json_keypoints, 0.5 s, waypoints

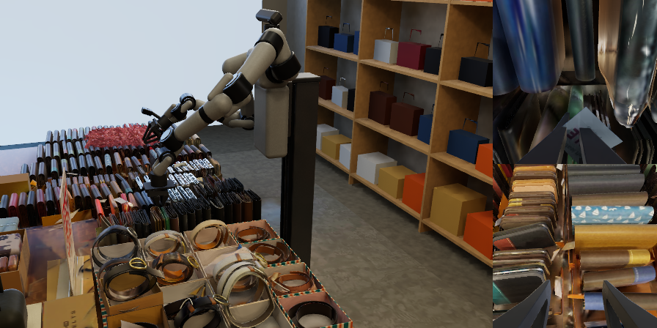R 492 -279 185, 77 0 -64, 0 -100 0, 44. L 512 206 81, 1 -1 -100, -100 -2 -1, 7. Base. Camera 718 1821 830, -29 -89 -34, -95 31 0
{"right": {"points": [400.3, -278.4, 261.5, 492.6, -246.5, 184.7, 492.3, -310.8, 184.6]}, "left": {"points": [509.9, 207.2, 201.4, 498.3, 205.7, 81.3, 525.0, 206.3, 81.6]}, "base": [0.0, 0.0, 0.000]}

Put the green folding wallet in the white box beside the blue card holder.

{"right": {"points": [400.2, -278.3, 261.3, 492.5, -246.2, 184.5, 492.3, -311.0, 184.5]}, "left": {"points": [505.3, 206.2, 224.8, 495.9, 204.6, 104.8, 515.9, 204.8, 104.9]}}
